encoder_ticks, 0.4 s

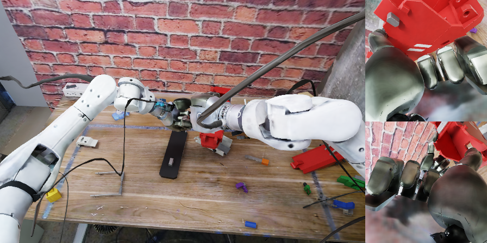R joints -1 -57 -31 -134 -40 46 53, 500 -66 397, 72 -13 -68, -20 -98 -2, 93, tips -13 -110 247, -12 -220 248, 12 -136 156, 36 -137 150, 50 -146 133. L joints -4 32 51 -77 -122 60 38, 624 -72 302, 3 -100 6, 9 -6 -99, 83, tips -51 126 231, -53 226 226, -16 150 130, 6 152 125, 21 163 111. Camera 35 -25 880, 68 4 -74, 7 -100 0
2035,1405,1698,522,1595,2576,2653,93,-13,-110,247,-12,-220,248,12,-136,156,36,-137,150,50,-146,133,1997,2414,2633,1167,656,2729,2476,83,-51,126,231,-53,226,226,-16,150,130,6,152,125,21,163,111

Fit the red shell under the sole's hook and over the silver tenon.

2054,1404,1686,520,1570,2597,2671,96,-13,-110,248,-12,-220,248,12,-136,156,36,-137,150,50,-146,133,1994,2414,2631,1167,655,2729,2474,40,-51,126,231,-53,226,226,-16,150,130,6,152,125,21,163,111
